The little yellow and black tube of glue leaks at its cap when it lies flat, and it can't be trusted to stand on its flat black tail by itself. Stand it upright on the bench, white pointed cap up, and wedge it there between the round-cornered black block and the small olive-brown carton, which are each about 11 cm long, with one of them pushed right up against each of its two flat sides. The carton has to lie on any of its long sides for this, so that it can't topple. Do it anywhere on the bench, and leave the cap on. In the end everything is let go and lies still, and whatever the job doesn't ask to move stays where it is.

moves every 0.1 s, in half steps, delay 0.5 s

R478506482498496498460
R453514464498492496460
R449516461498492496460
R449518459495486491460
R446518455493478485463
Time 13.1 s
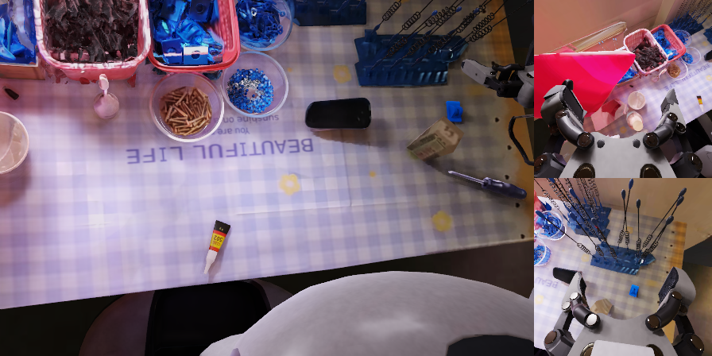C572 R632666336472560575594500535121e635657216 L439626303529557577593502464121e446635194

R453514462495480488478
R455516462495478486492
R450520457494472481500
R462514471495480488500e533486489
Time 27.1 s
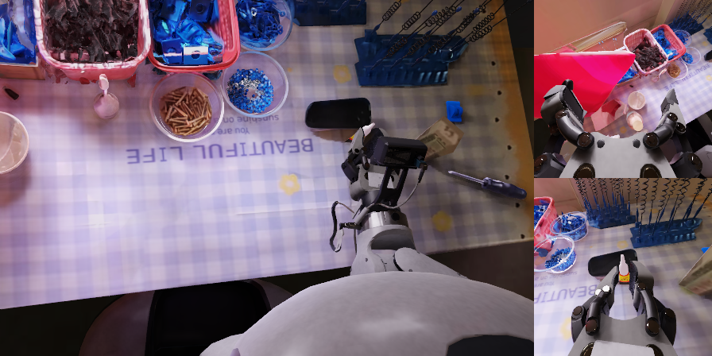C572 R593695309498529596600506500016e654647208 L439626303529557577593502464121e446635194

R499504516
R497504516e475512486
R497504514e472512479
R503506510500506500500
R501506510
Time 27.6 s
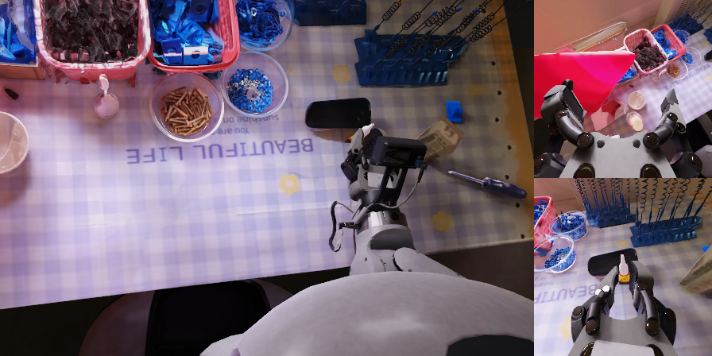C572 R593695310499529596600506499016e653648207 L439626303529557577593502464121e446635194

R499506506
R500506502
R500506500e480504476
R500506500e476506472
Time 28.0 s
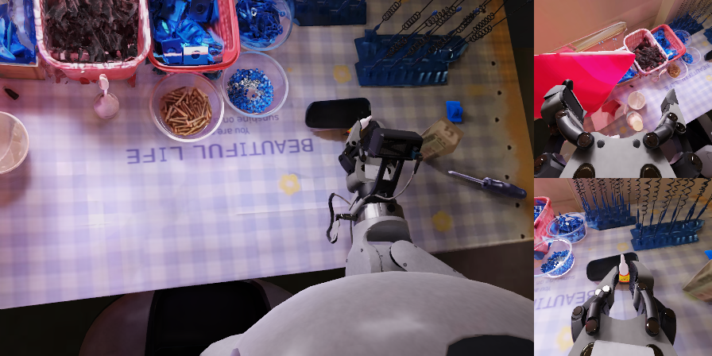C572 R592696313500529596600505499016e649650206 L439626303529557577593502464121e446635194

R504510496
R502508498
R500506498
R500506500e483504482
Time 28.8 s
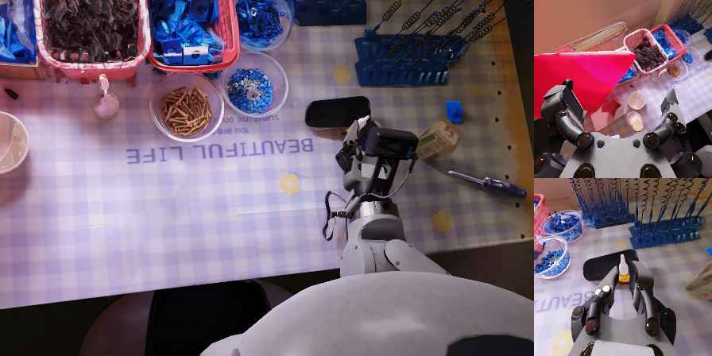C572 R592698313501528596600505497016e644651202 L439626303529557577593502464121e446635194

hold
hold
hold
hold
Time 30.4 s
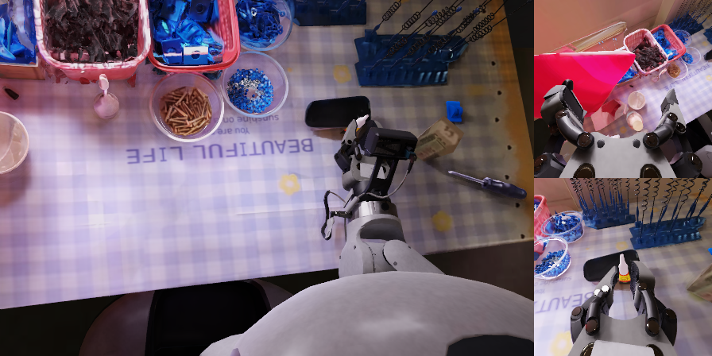C572 R592698314501527596600506497025e642652200 L439626303529557577593502464121e446635194

R500488480
R500476460
R499468462490488497500
R504466474478478494500e563460488
R511464489477474490500e568458502
R513470493477474488500
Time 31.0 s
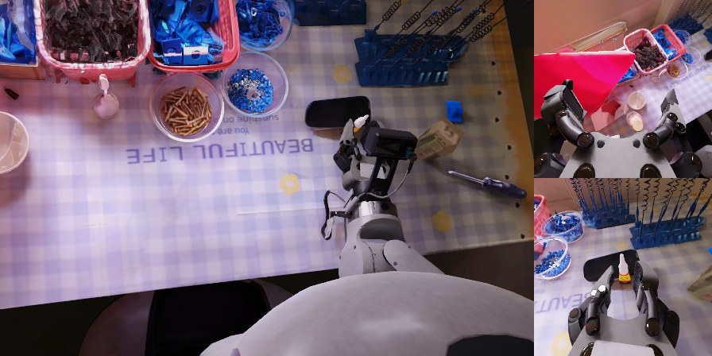C572 R592698313501528596600506497031e643651199 L439626303529557577593502464121e446635194

R512472499479472486500
R514470503479472486500
R516470503479472484500
R516470505480472482500e546460542
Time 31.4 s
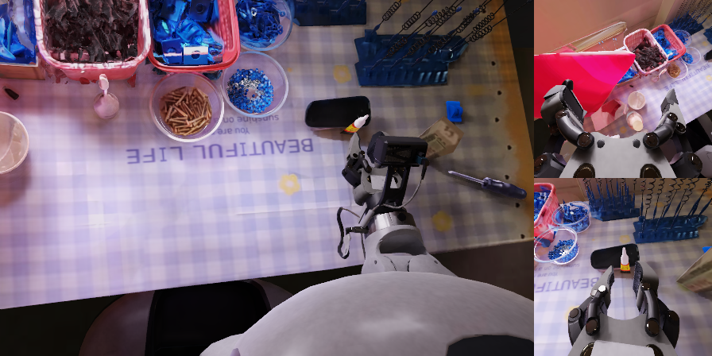C572 R592693307493539592600503507031e651646197 L439626303529557577593502464121e446635194

R515472507480472480500e538464544
R517472510482474480500
R519472510482476480500
R519472510482476480500
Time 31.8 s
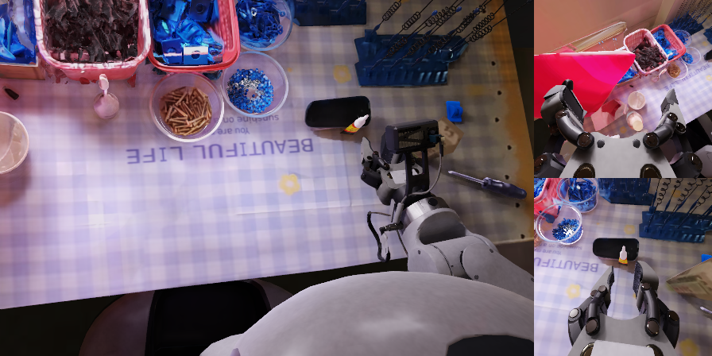C572 R594690305480557580597498526031e664637204 L439626303529557577593502464121e446635194

R517472514482476478532
R519472514482476476532
R517474516482478478520
R519478516482480476500
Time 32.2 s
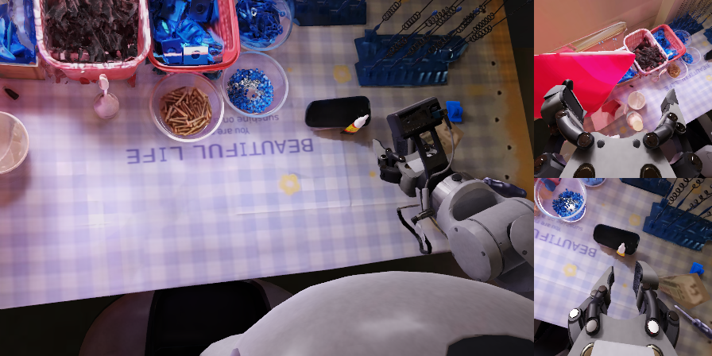C572 R597687304474573563589492546031e672630213 L439626303529557577593502464121e446635194

R517478516482480476500
R513478515480480478500
R513480515480482478500
R513480517480482476500e505440599
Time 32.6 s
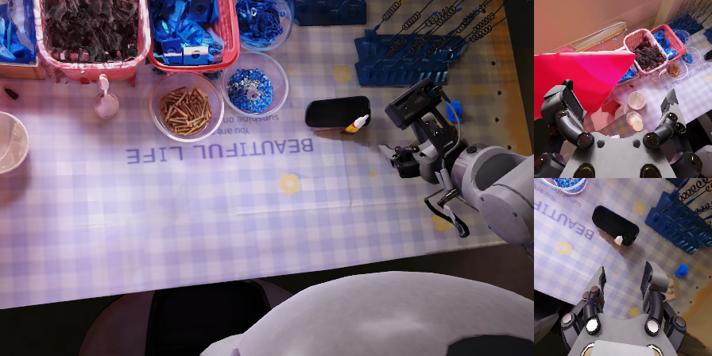C572 R600683304477586545577488563060e674628223 L439626303529557577593502464121e446635194

R515482515480482474500e518388616
R534480523481484468500
R536480523479484466500
R536478525479484464500e471372604
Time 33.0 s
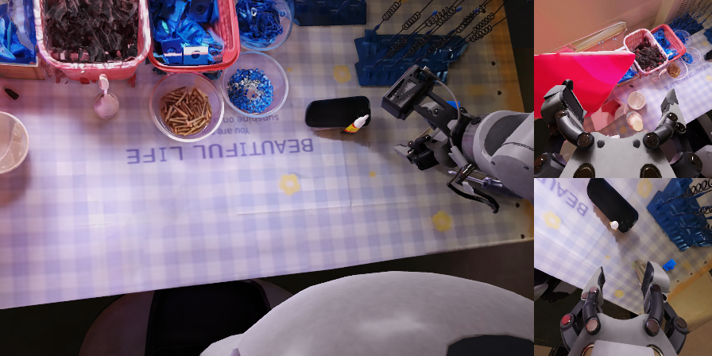C572 R605681304488596527564487575062e671628235 L439626303529557577593502464121e446635194

R532478525479484466500e453378596
R530478527481486466500
R528482529481486468500
R524486522479486470500
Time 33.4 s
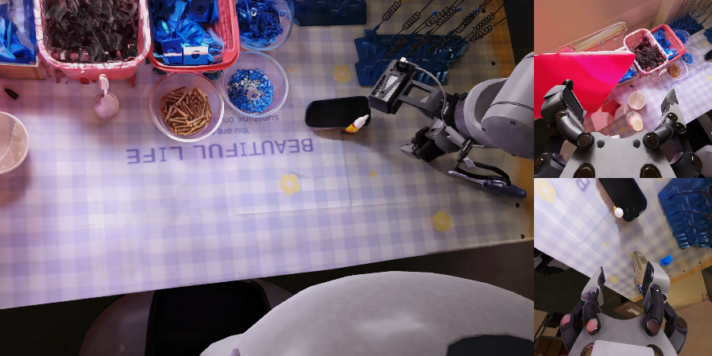C572 R606680304502600509553492585062e670613254 L439626303529557577593502464121e446635194

R522498520488492479500e442442543
R519506518497496488500e466464521
R517510512499498494500
R513510509
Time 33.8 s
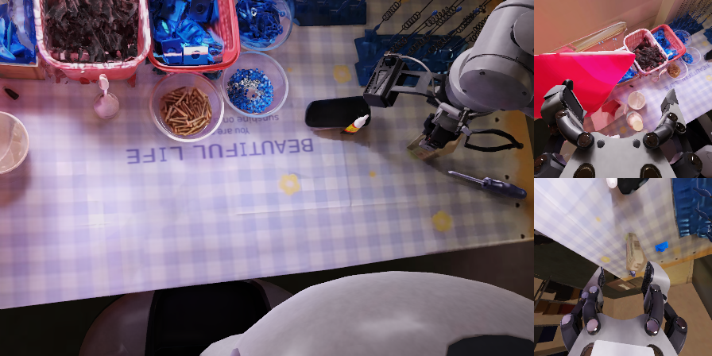C572 R612677306523597492543497590062e662593271 L439626303529557577593502464121e446635194

R511508507
R510510503498500498500e479470508
R512510503e473464512
R515504511501496494500
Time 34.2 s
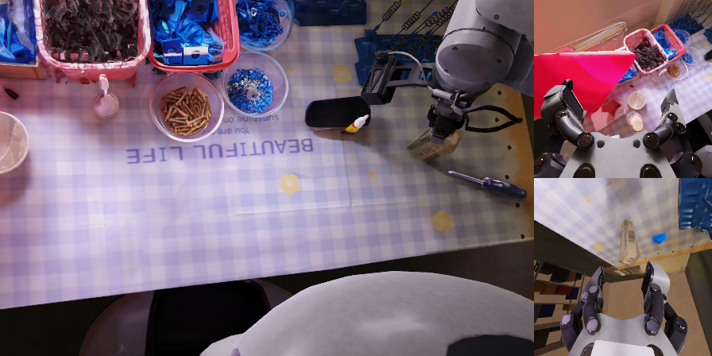C572 R617678309536592485538500592062e653583279 L439626303529557577593502464121e446635194

R507502509
R502502504
Re488484503
Re488484503
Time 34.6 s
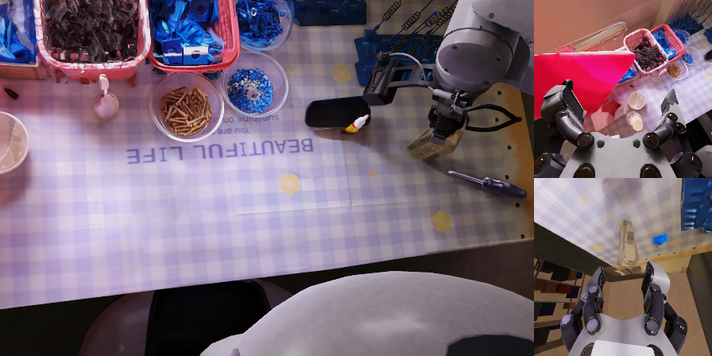C572 R619680309536592483538502592062e651581280 L439626303529557577593502464121e446635194

R502496502
hold
hold
hold
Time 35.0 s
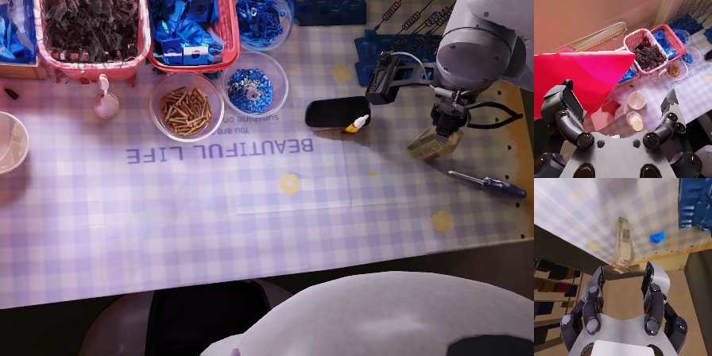C572 R620681310538591484537501593062e649578281 L439626303529557577593502464121e446635194

R506516499
R510532497
R515536493
R510522495e483490507
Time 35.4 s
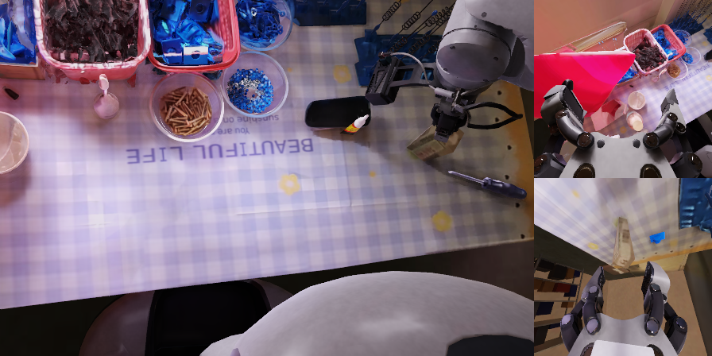C572 R620681310538591484537501593062e647577281 L439626303529557577593502464121e446635194

R508516497e481484506
R510512501
R508514499
R508516499
R506512499
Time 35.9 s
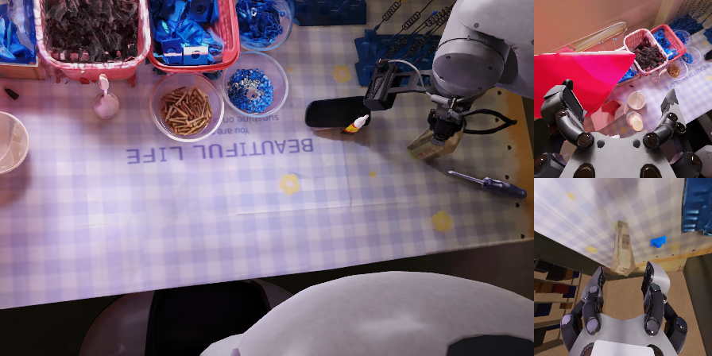C572 R622686309537591484537501593062e647579282 L439626303529557577593502464121e446635194

R506512499e488492505
R506512499e486492505
R508510501
R502506502500500500493
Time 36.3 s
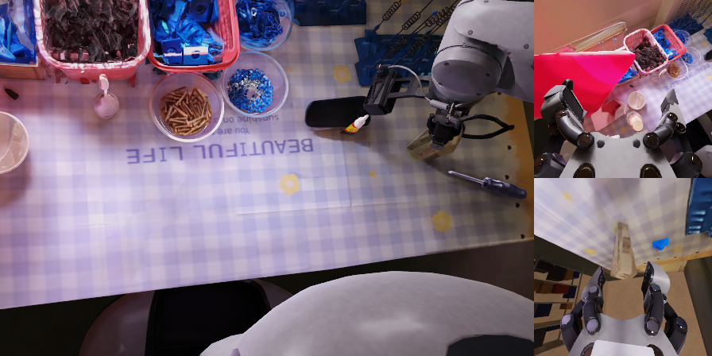C572 R623689309538591484537501593062e645577283 L439626303529557577593502464121e446635194

R500502500500500500493
R500500500500500500486
R500500500500500500486
R500500500500500500486
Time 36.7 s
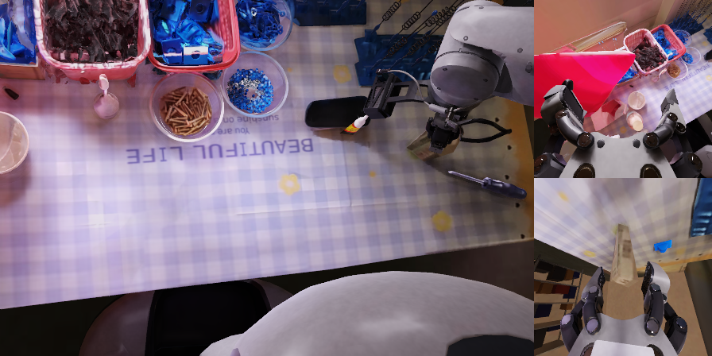C572 R624691308538591484537501593062e644577283 L439626303529557577593502464121e446635194

R500500500500500500486
R500500500500500500486
R500500500500500500486
R500500500500500500486
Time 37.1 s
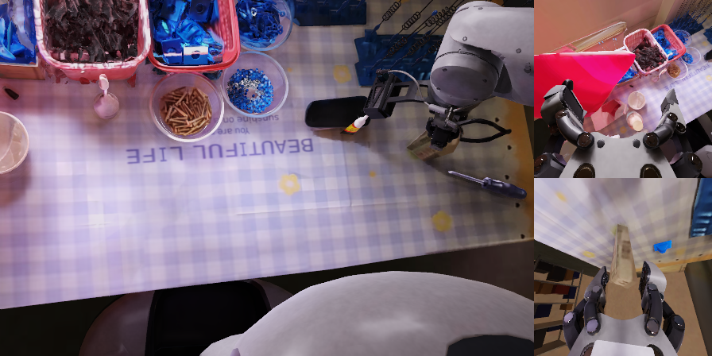C572 R624692309538591484537501593049e644577283 L439626303529557577593502464121e446635194

R500500500500500500486
R500500500500500500486
R500500500500500500493
R500500500500500500493
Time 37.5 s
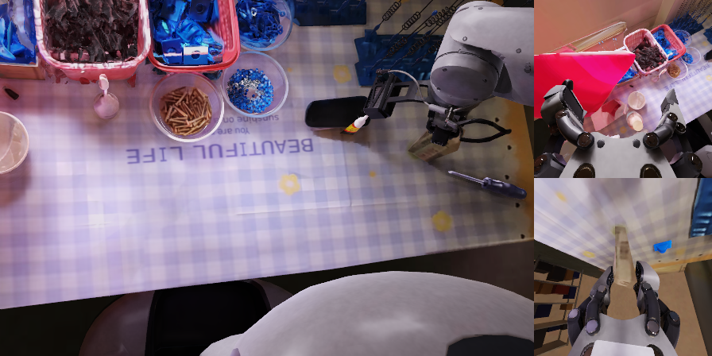C572 R624692309538591484537501593032e644577283 L439626303529557577593502464121e446635194

R500500500500500500493
hold
hold
hold
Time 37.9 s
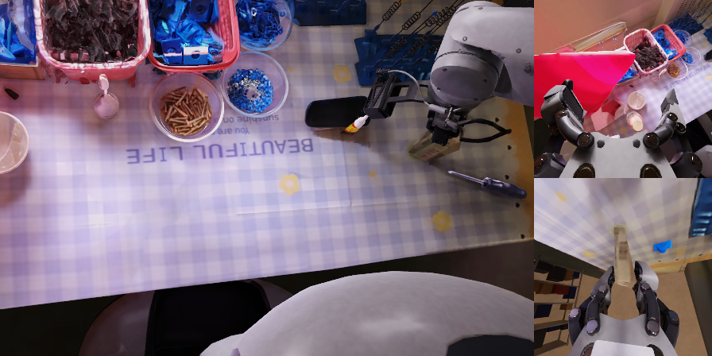C572 R624692309538591484537501593030e644577283 L439626303529557577593502464121e446635194

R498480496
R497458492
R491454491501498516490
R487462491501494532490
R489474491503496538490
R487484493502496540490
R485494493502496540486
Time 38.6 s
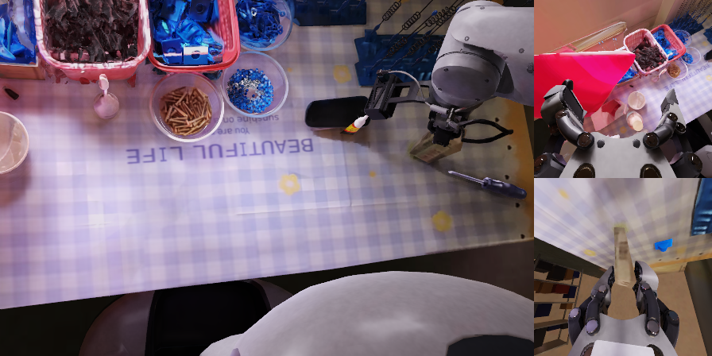C572 R624689308538591484537501593030e645576282 L439626303529557577593502464121e446635194

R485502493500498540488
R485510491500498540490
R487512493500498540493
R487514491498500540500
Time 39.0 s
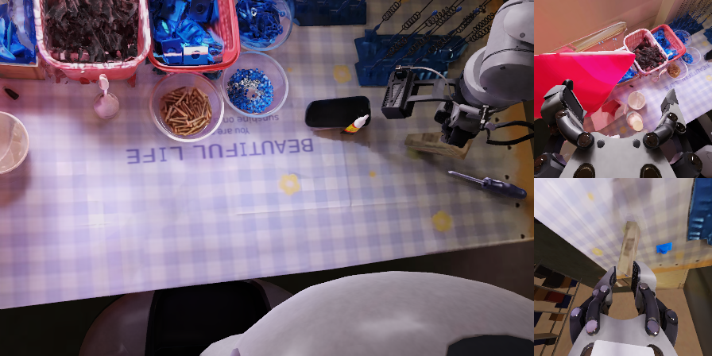C572 R621683306518597485531508595022e656571275 L439626303529557577593502464121e446635194

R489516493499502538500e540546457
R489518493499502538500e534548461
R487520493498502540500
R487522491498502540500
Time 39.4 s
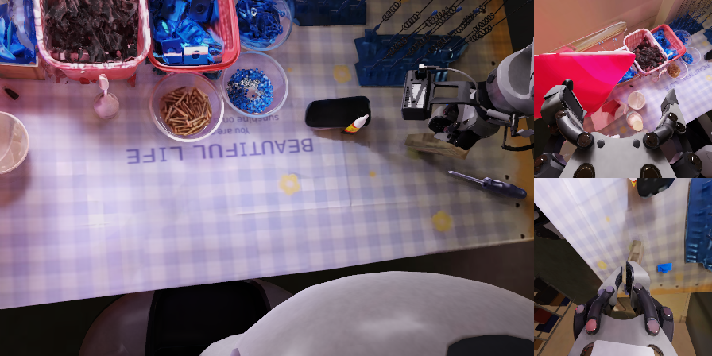C572 R617683304489598486523516596002e667575265 L439626303529557577593502464121e446635194

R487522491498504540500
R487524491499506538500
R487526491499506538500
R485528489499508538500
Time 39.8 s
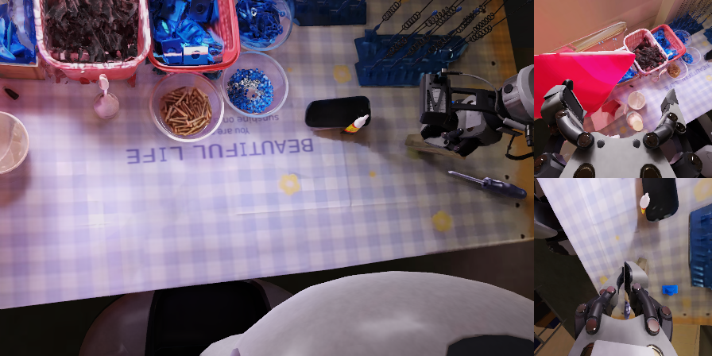C572 R613686303462591485516522596000e674583258 L439626303529557577593502464121e446635194

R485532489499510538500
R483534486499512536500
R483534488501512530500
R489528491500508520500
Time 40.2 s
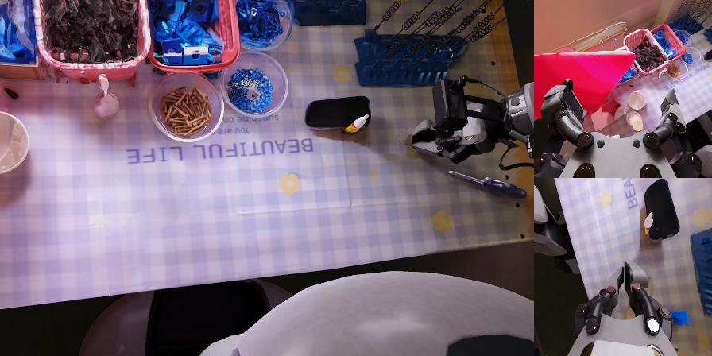C572 R609689301436576486510526596000e676591255 L439626303529557577593502464121e446635194

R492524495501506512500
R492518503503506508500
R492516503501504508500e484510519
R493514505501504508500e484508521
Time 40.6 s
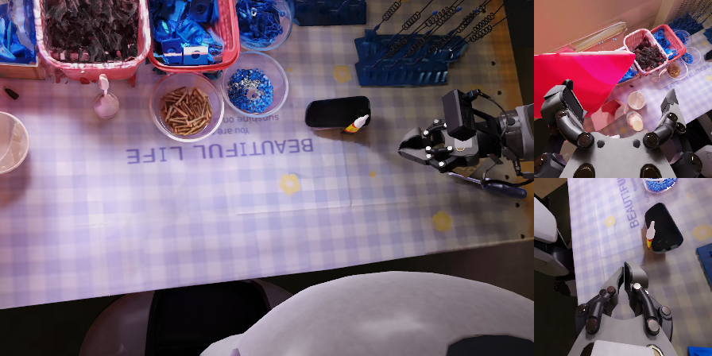C572 R605694300417555493510527596000e675599255 L439626303529557577593502464121e446635194

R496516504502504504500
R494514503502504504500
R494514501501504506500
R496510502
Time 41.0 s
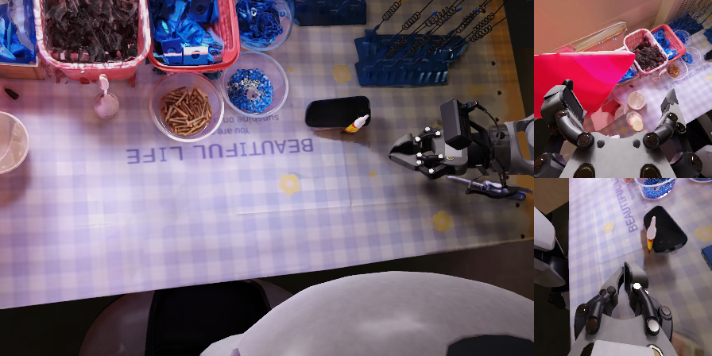C572 R603698300411546498512527596000e673604257 L439626303529557577593502464121e446635194

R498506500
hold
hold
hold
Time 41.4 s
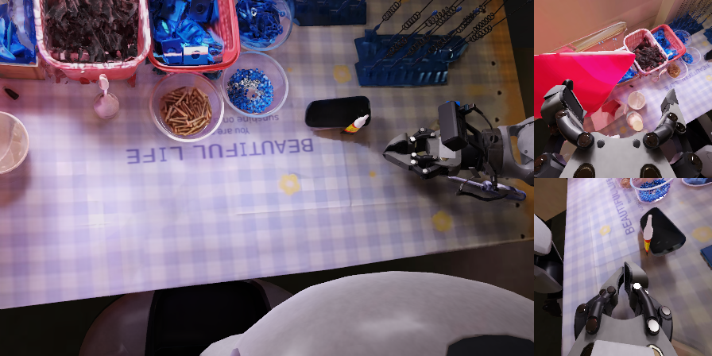C572 R602700301409542501513526596000e671606259 L439626303529557577593502464121e446635194

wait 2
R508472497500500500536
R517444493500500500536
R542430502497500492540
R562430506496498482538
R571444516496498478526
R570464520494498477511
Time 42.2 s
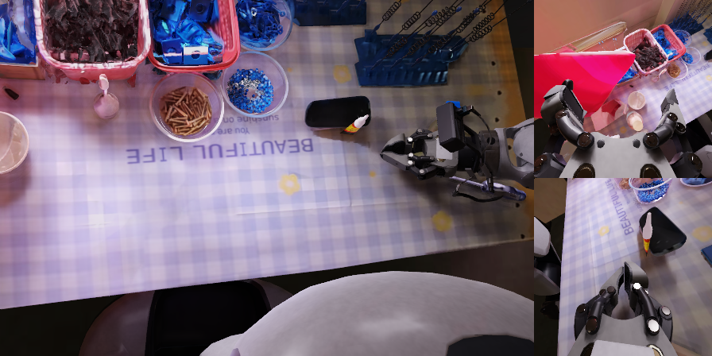C572 R601700301409541501513526596005e671606259 L439626303529557577593502464121e446635194

R569476518494496477500
R570488520494496475500
R572496524492494473500
R572498526492492473500e447426580
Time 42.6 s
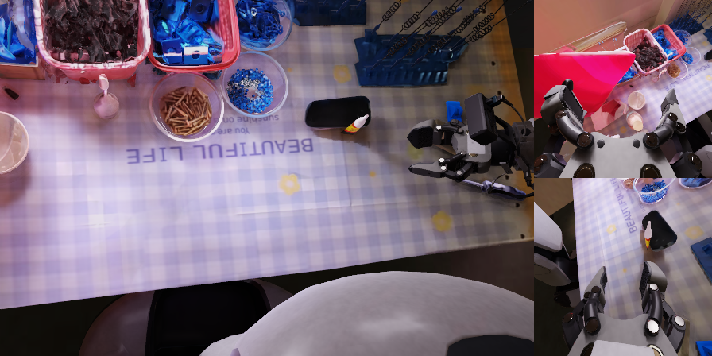C572 R610689300413550498514529595060e677597252 L439626303529557577593502464121e446635194

R576506527493492471500
R574512525491492471500
R564512522490494475500e423478575
R547510514494494479500
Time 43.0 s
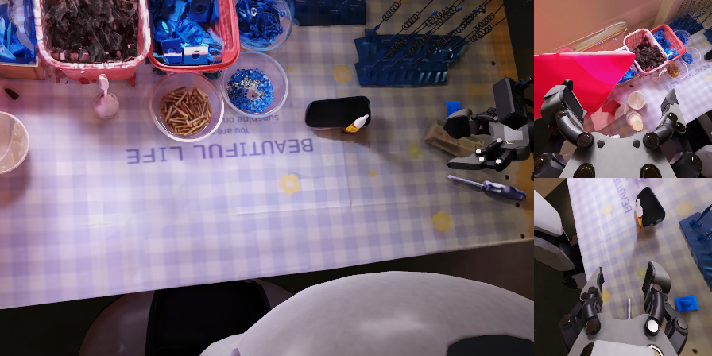C572 R624686303422562492516532593066e676588254 L439626303529557577593502464121e446635194

R540514506495494486500
R534512503495498491500e465510529
R532512501495498491500
R528510500497496492500
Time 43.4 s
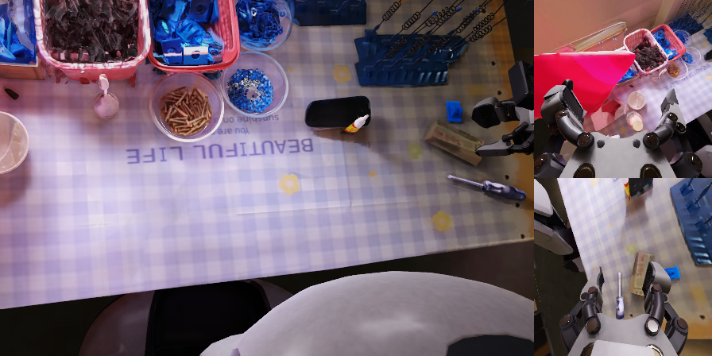C572 R637686308434574486518534592066e665579268 L439626303529557577593502464121e446635194

R522508500499498494500
R518506500499500494500
R516506501e474510518
R516506501496498496500e470514521
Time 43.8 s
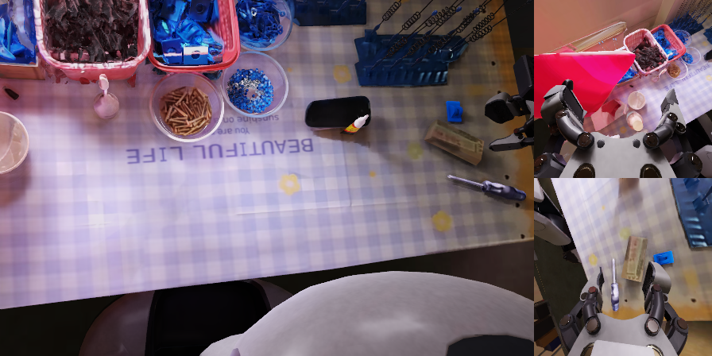C572 R644688310441578482519536591066e657579276 L439626303529557577593502464121e446635194

R518508496495496493500
R514504499
R508502499
R504502498e489502507
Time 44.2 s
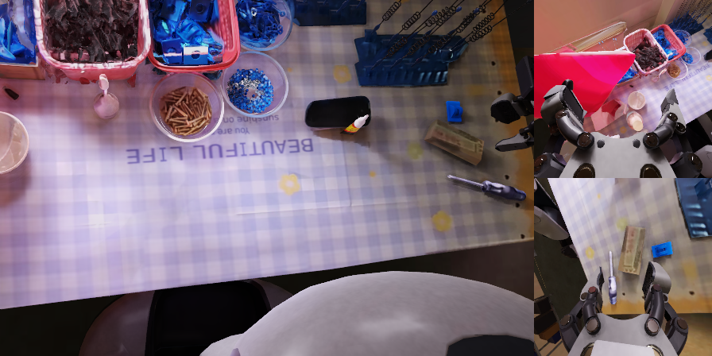C572 R648690311443580481520535591066e654581278 L439626303529557577593502464121e446635194

R502502498e489500507
R504502496
hold
hold
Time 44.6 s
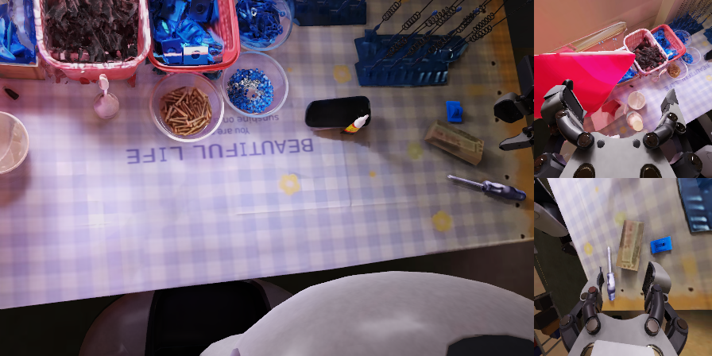C572 R650690311446581479519537591066e651583280 L439626303529557577593502464121e446635194

R498510496511504489500
R495520493524508480500
R487516487524510478500
R487514487524510478500
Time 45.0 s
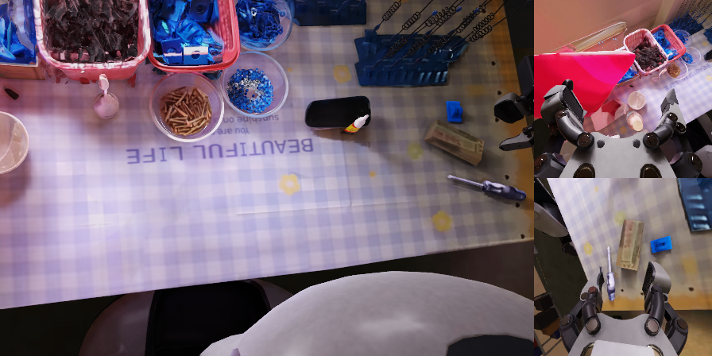C572 R651691311445581479519537591066e650582281 L439626303529557577593502464121e446635194

R487516487524510478500
R485516485524510478500
R485518483524510478500
R485518483524510480500
R485520483524510480500
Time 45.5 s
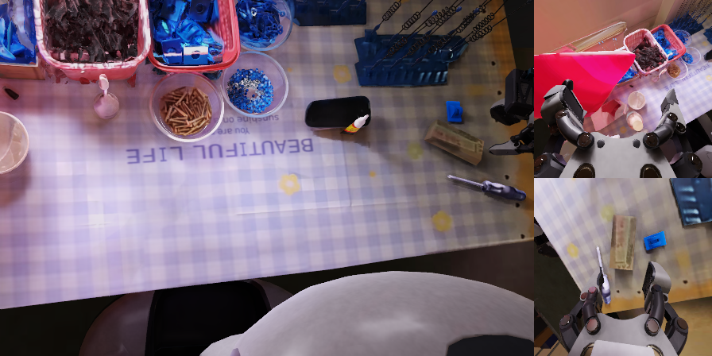C572 R650695311457590496528517594066e647573281 L439626303529557577593502464121e446635194

R483520484524510478500
R483524488513504489500
R485526493
R496522504
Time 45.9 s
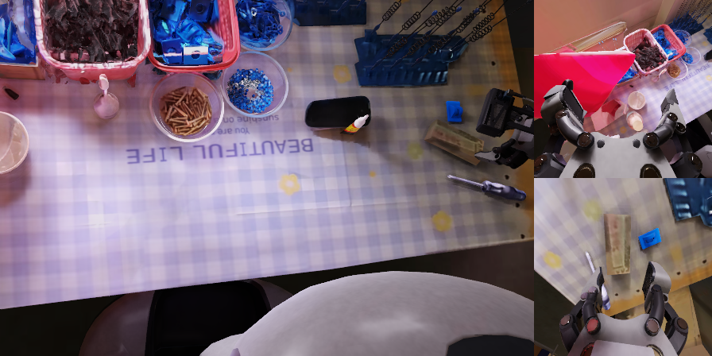C572 R649699310474595518536492593066e644566280 L439626303529557577593502464121e446635194

R500516504
R500514502
R500514502
R498514504
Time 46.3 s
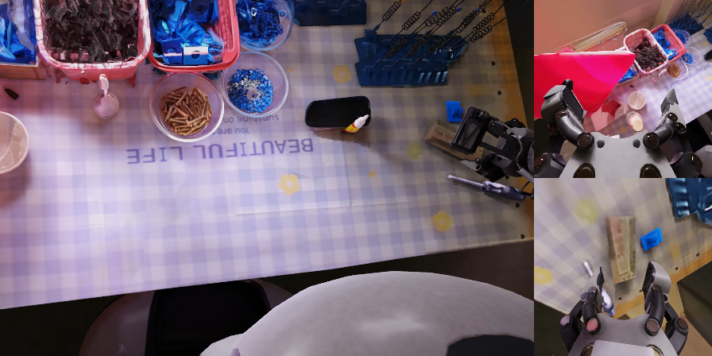C572 R646703308486594532538476589066e642566281 L439626303529557577593502464121e446635194

R500510502
R500508500
R500508500
R500504500498502500460
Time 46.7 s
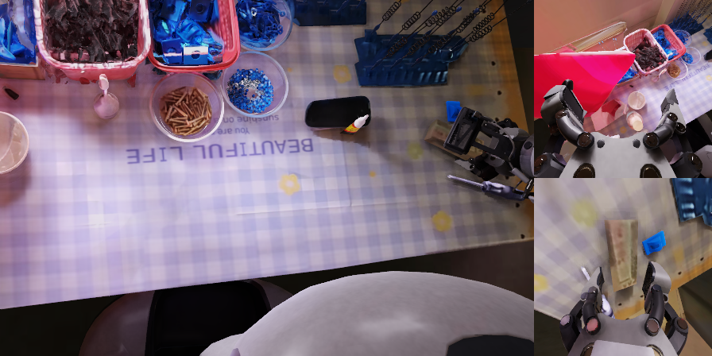C572 R646707309485594532538476589066e642570282 L439626303529557577593502464121e446635194

R502502500500502500460
R500500500500500500460e510500495
R500500500500500500460
R500500500500502500460
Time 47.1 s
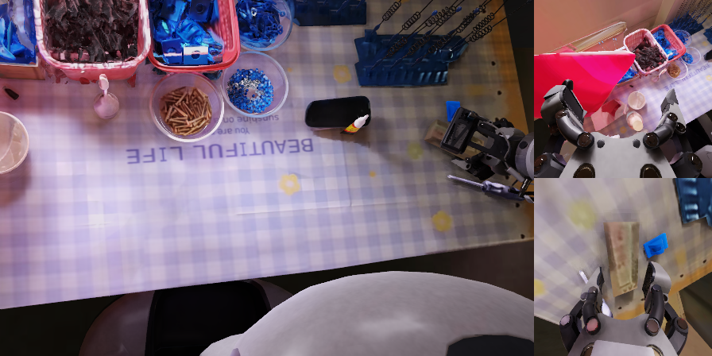C572 R645708310485594532538476589066e642571283 L439626303529557577593502464121e446635194

R500500500500502500460
hold
hold
hold
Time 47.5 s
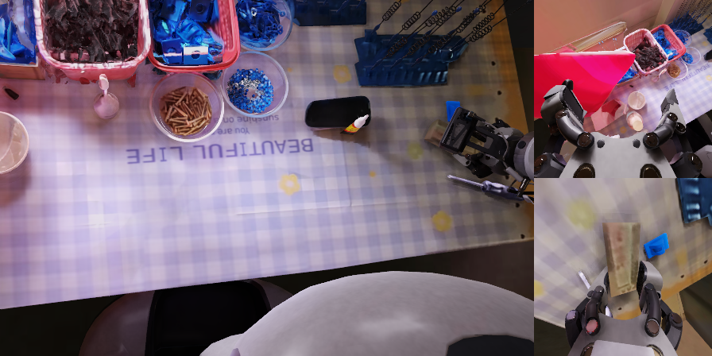C572 R646709310486594531538476589043e643572282 L439626303529557577593502464121e446635194

hold
R496482498
R492464495
R469460489502506496490
R447466483503510492490
R443478481502506496490
R443484483505516492490
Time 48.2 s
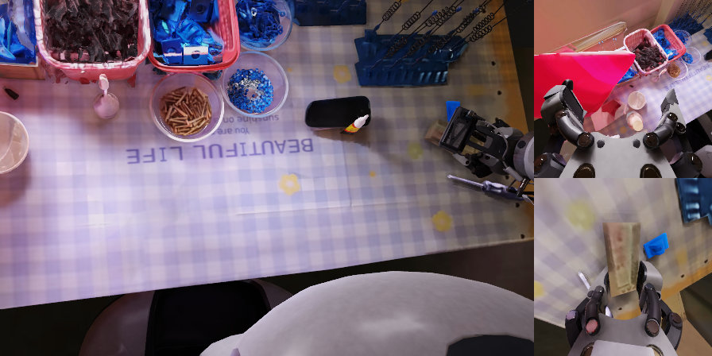C572 R645708310486594531539476589043e643571282 L439626303529557577593502464121e446635194

R438488478507528489490
R441492481505516494490e500502500
R444498477504520498490e512516501
R442502475506534497490
